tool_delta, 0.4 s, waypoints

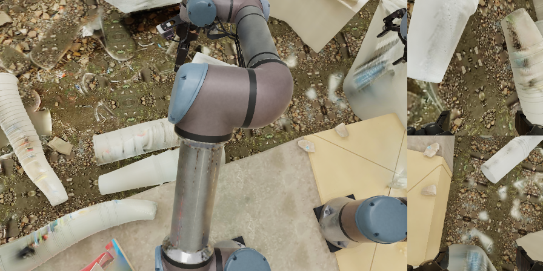R 690 881 530, -10 99 -5, -41 0 91, 87. L 103 1131 559, -13 87 -47, -15 -49 -86, 87. Camera 1251, 16 95 27, 99 -16 0

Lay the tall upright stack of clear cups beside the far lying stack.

R500500500500500500501 L598428435502495525501
